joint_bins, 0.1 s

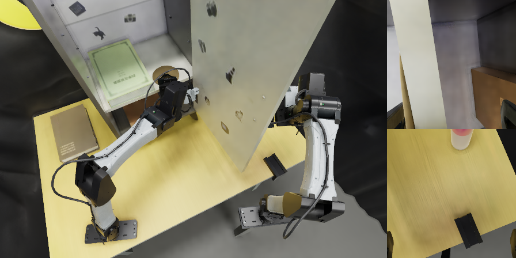R joints -14 77 98 -85 -6 -10, 272 -356 303, 45 0 -89, -3 -100 -2, 98. L joints -44 108 100 -18 -46 71, 461 34 309, 95 9 -31, -31 -1 -95, 77. Camera -122 -19 971, 50 -3 -87, -10 -100 -2

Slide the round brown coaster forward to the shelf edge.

128 128 128 128 128 128 255 128 129 126 125 129 128 197
